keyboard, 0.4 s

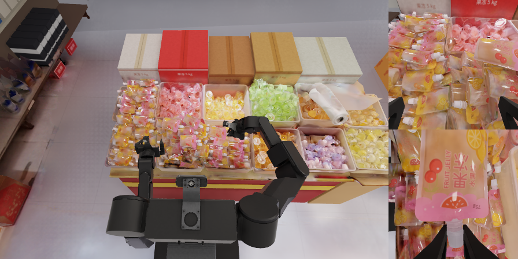R 167 1110 611, -51 85 16, 12 -11 99, 16. L -249 1083 557, 0 37 93, 100 -1 1, 99. Camera 1404, -2 87 50, 100 2 0

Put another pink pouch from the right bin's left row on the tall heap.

R> a23 w2 i1 j1 x16 L> x1
